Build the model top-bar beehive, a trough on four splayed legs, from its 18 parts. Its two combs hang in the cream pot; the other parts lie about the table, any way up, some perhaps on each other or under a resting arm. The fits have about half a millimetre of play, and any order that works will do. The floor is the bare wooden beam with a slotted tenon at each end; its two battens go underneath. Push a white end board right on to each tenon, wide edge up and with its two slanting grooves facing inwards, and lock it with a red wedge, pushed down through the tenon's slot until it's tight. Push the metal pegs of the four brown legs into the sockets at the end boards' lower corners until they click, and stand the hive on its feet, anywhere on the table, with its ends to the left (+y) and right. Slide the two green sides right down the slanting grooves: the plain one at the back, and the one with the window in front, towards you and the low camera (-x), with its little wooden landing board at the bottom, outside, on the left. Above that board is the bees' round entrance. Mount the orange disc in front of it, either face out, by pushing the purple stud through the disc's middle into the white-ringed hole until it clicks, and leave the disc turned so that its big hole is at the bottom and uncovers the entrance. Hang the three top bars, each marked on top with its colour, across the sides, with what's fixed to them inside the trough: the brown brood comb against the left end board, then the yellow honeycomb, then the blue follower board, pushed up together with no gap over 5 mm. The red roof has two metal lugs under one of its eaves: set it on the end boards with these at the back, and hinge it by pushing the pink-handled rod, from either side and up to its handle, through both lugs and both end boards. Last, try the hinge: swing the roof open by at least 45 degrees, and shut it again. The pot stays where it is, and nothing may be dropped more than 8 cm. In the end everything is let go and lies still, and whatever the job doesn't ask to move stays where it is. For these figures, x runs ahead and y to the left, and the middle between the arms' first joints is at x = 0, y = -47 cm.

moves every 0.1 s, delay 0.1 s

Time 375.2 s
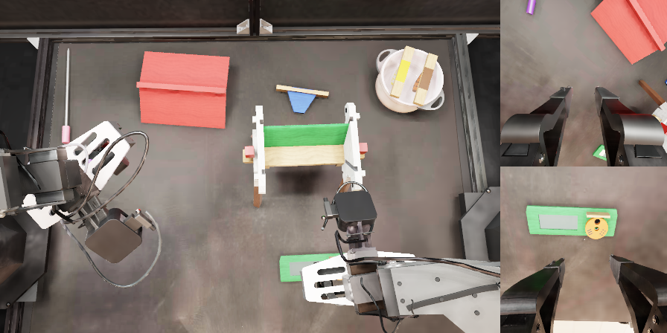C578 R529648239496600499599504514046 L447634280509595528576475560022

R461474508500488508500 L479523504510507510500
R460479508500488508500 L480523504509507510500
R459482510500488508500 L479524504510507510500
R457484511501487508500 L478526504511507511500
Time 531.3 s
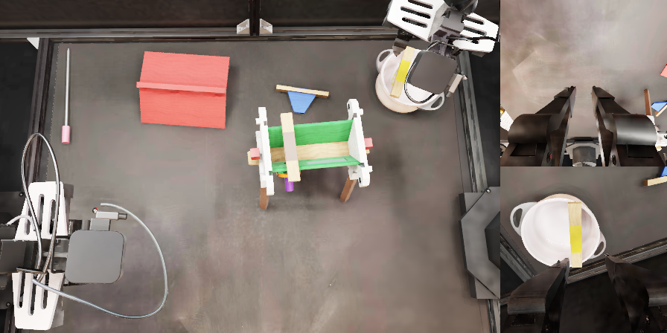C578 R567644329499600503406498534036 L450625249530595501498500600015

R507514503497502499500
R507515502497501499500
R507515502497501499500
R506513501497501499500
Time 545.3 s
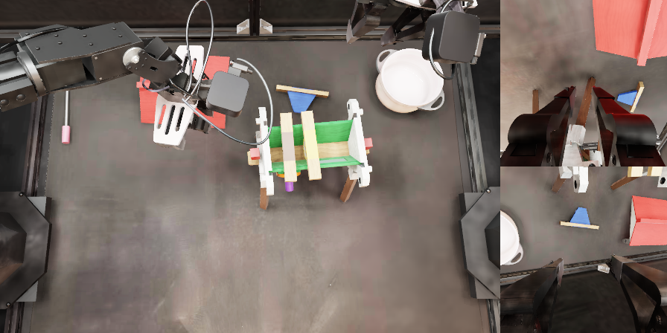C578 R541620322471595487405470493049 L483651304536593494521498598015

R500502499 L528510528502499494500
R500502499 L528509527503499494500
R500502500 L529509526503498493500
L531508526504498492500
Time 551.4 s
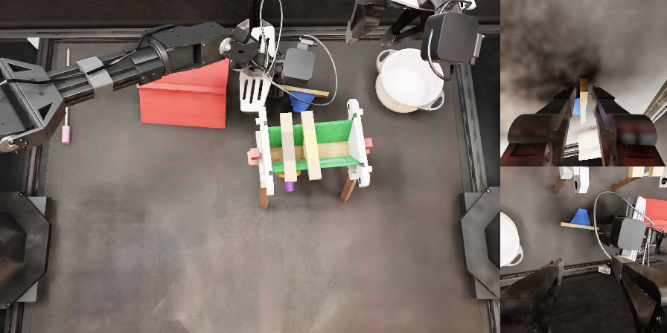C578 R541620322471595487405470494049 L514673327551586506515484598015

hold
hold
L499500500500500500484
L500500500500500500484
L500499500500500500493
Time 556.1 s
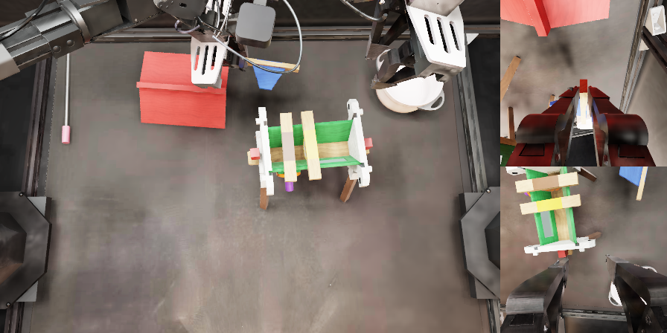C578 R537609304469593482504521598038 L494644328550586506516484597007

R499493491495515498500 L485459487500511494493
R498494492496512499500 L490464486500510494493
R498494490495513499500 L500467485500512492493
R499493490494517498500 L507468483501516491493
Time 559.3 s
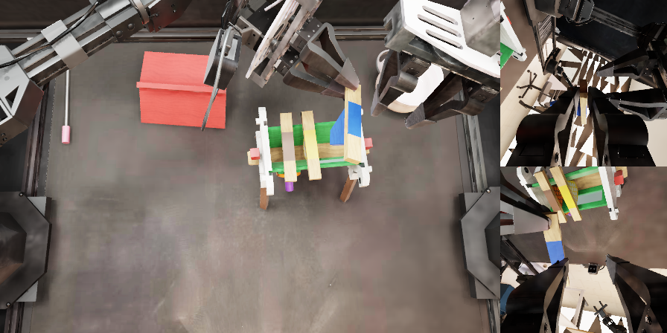C578 R536597286466591476593529476038 L529603295574515434537409520007

L509509495497501499493
L509510494497501499493
L509508494497501499493
L507503494497501499493
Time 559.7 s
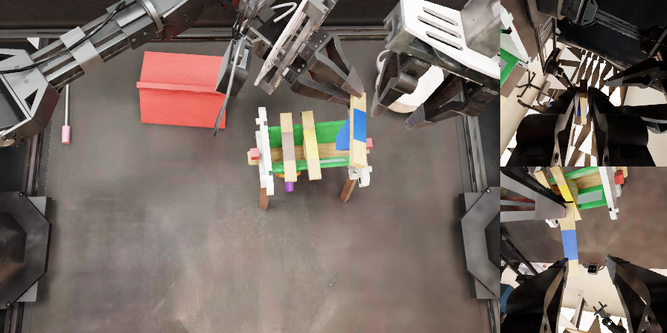C578 R536597286466591476593529476038 L532608294574514434537409522007

L506503496
L506503495
L506505494
L506504494498502499493
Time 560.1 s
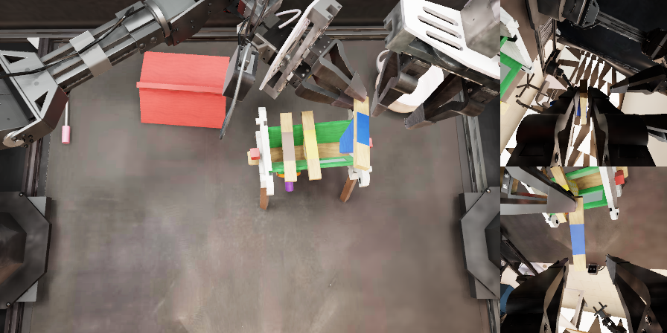C578 R536597286465591476593529476038 L533611294574513434536410522007

L506503494497502498493
L504501495498501499493
L503498494
L502496496
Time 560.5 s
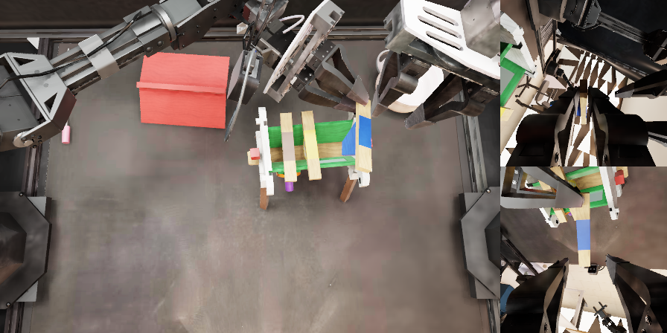C578 R536597286465591476593529476038 L534612294574513434536409523007

L501495495
L501497496
L501497495
L501497495
L501498497
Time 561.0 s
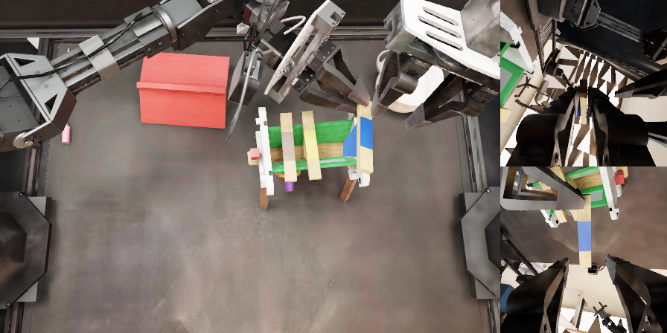C578 R536597286465591476593529476038 L535612293573512433536409523007

L500498498
L500498501
hold
hold
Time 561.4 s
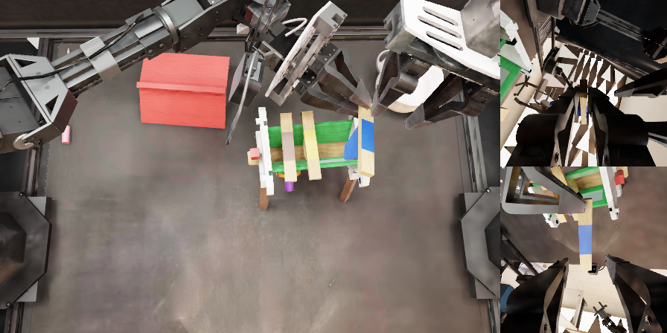C578 R536597286465591476593529476038 L535611293573511433536410524007

hold
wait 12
R498505499
R496509497
R495512495
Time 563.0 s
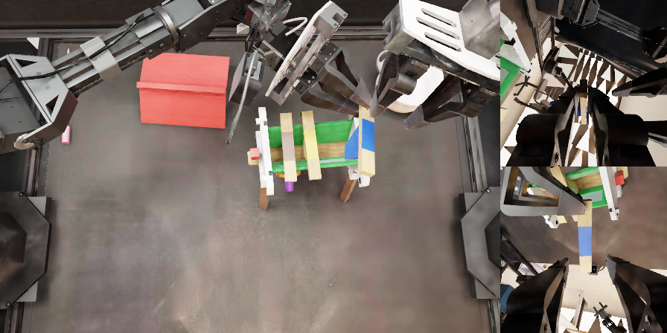C578 R536598286466591476593529476038 L535611293573511433536410524007

R494513495
R494514495
R494512495
R497508497
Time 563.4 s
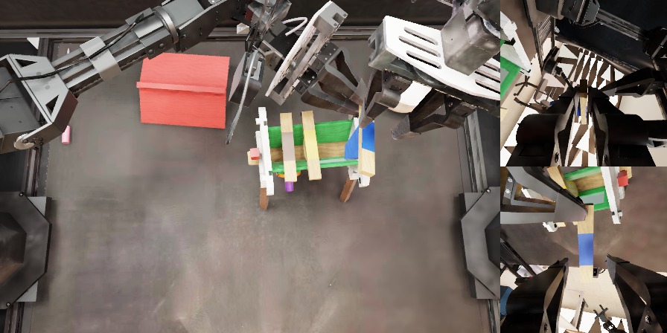C578 R534602284466591476593529476038 L535611293573511433536410524007

R497507498
R497506498
R496507498
R497505497
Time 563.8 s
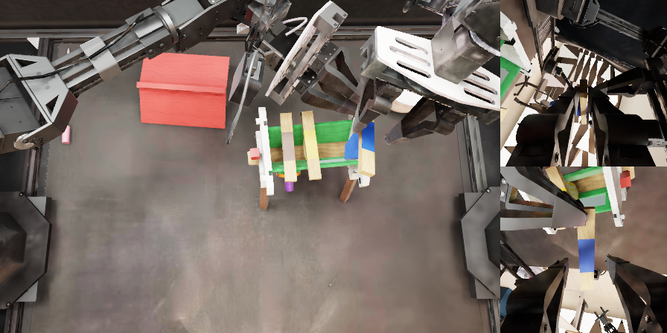C578 R533605284465591476593529476038 L535611293573511433536410524007

R498505498
R498506498
R497505498
R497505498
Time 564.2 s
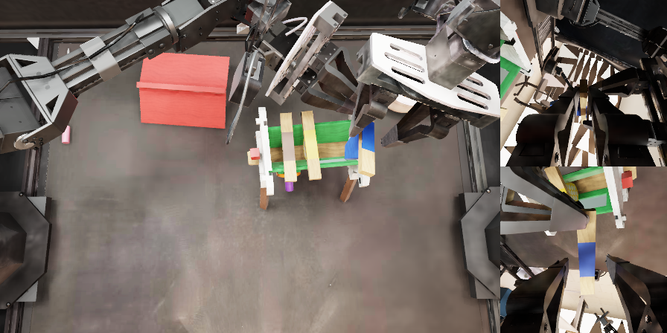C578 R532607283465591477592529476038 L535611293573511433536410524007

R498502498
R499502500
hold
hold
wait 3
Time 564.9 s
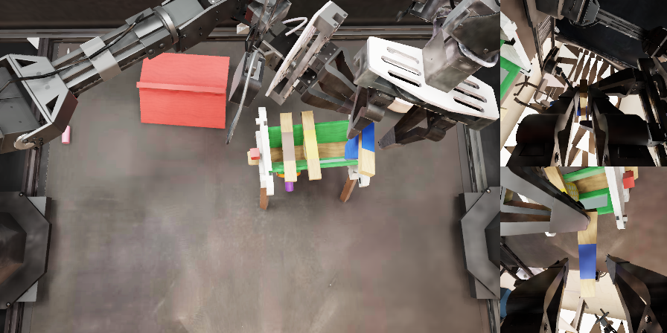C578 R532608283465591476593529476038 L535611293573511433536410524007

hold
R500500500500500500462
R500500499500500500462
R500500500500500500476
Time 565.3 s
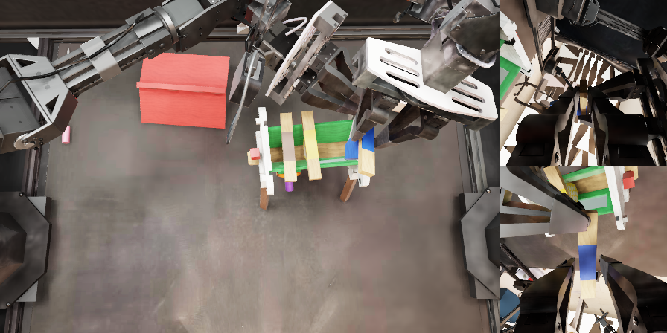C578 R532608283466591476593529476016 L535611293573511433536410524007

R500499500500500501484
R500500500500500500485
R500500499500500500485
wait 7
L500500499499500500517
L500500500499500500517
L500500500500500500513
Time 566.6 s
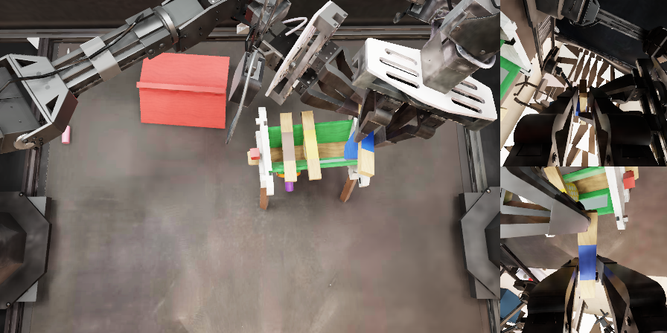C578 R532608283466591477593529476016 L535611293573511433536410524015

L500502501
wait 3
L495500504
L490499509
L490498509
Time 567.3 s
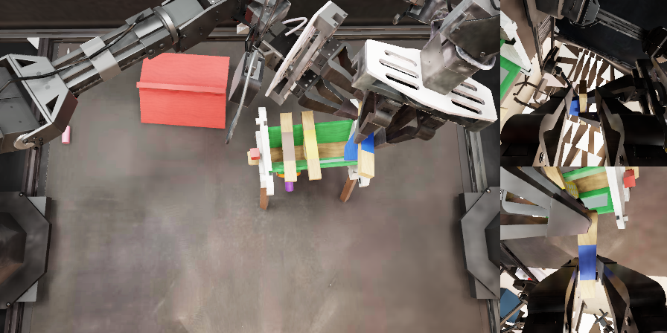C578 R532608282466591476593529476016 L534612293573511432536410524022

L490495511
L490494508
L490492506
L491490506
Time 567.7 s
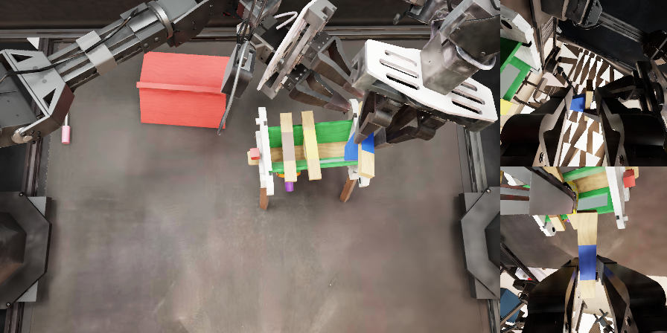C578 R532608282466591476593529476016 L532613296573512433537411525022

L490489506
L490488506
L490487505
L493488503
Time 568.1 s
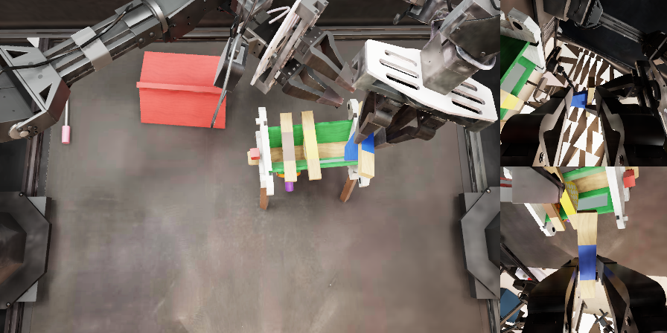C578 R532608282466591476593529476016 L529614298573512433537411525022

L495488502
L496488499
L497489499
L497489499
L497488500
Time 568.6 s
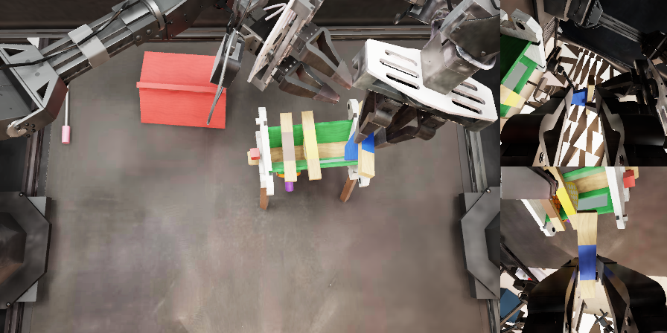C578 R532608283466591476593529476016 L529613299573511433537411525022

L497491499
L498494500
L499497500
hold
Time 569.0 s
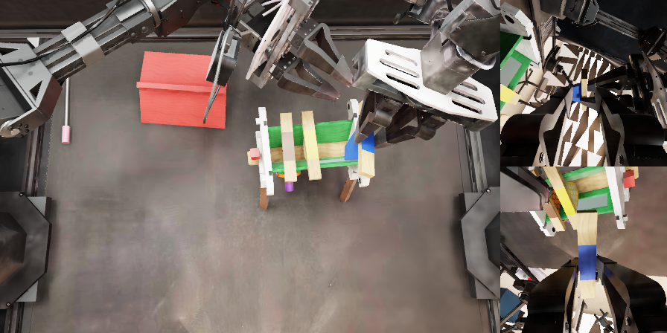C578 R532608283466591476593529476016 L528610299573511433536410524022

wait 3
L489499503501499502500
L478499505501497504500
R499503502502498497490 L471500496503493509500
R496507504505495494490 L469503485504490514500
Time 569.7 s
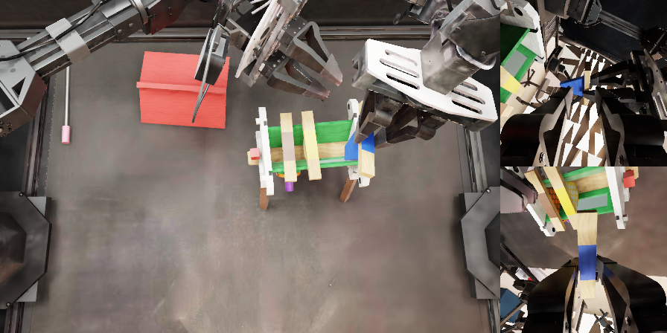C578 R532608283467591477593528476016 L521610300575516436540411524022

R496505503505495495490 L480504483503493511500
R494506504507492493490 L481507477503493512500
R492509506509491491490 L477512473504492516500
R493508505507492493490 L483509477503494512500
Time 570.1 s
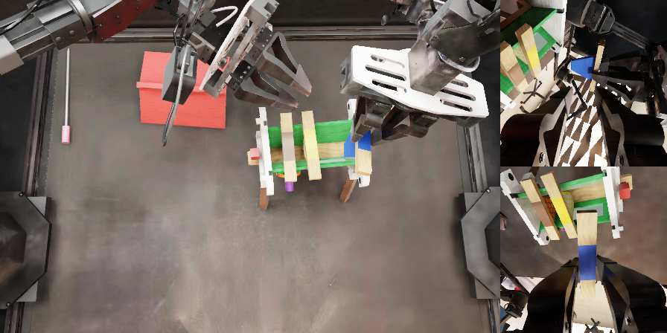C578 R531612284477596482597521485016 L512610293578531446550417524022

R493507505508491492490 L482508476503494512500
R493508507510490490490 L478512475503491515500
R493507505508492492490 L482510479503493512500
R493507505508492493490 L481511477503493513500
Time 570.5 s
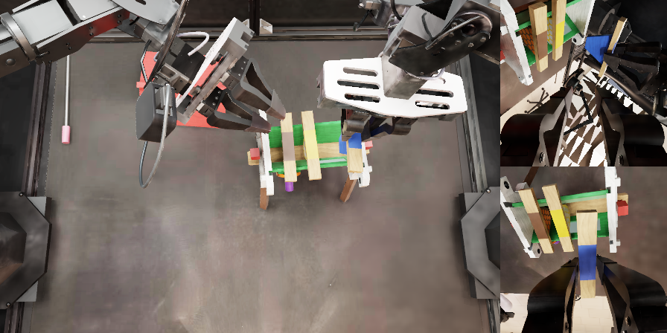C578 R529615285488599489599511496016 L505610286578544455558423526022

R493509507509491491490 L478514476504492516500
R493506504507493493490 L483513481503494513500
R494510503506494495490 L482513478504494513500
R495516504506495495490 L477515477504492516500
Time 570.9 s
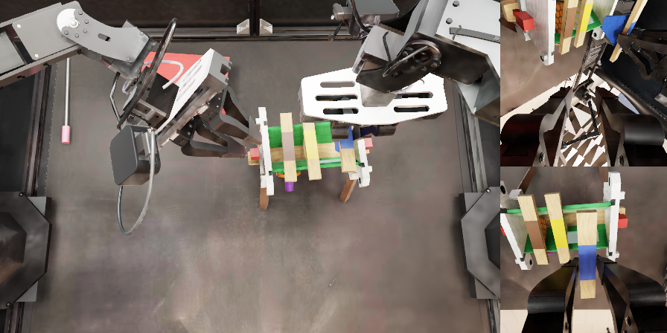C578 R528618287497600496600503504016 L497612279574557464567432529022

R495514503504495496490 L483512481503494512500
R498517501502497498490 L482512479504494513500
R499520500 L477515478504491516500
R500516501 L483513482504494513500
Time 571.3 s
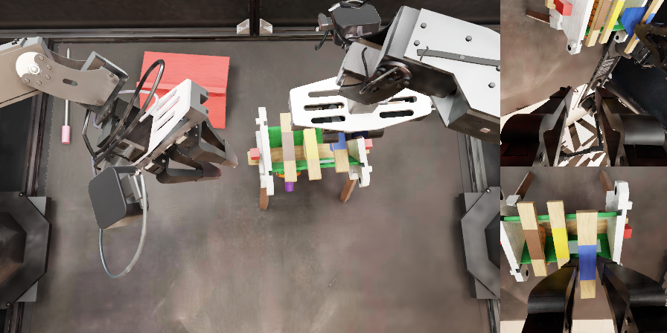C578 R527624288500600499600500507016 L488612272567569474573442535022

R500514501 L482514479505495513500
R500514501 L478516479505492516500
R500512500 L483514482504494513500
R500507501 L482513480505495514500
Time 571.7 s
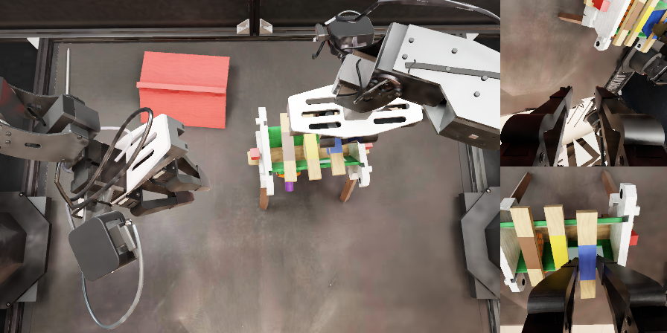C578 R527628287499600499600501507016 L481613263559579483578451539022

R500503500 L478515480505493516500
R500502500 L483513482505495513500
L485513482505497512500
R500502500 L486512485504495512500
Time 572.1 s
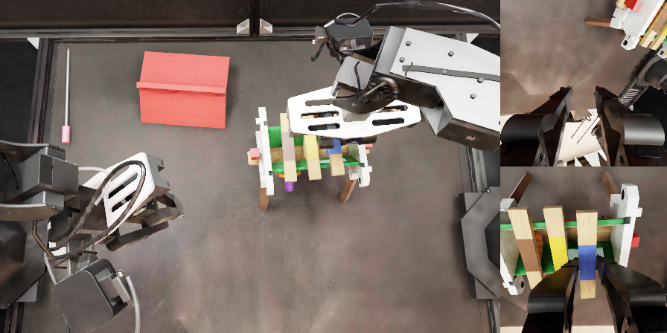C578 R527628288500600499600501507016 L473614258549587491580460545022

L486512485504495512500
L493511489503498509500
L496510492503499507500
L497509494503498506500
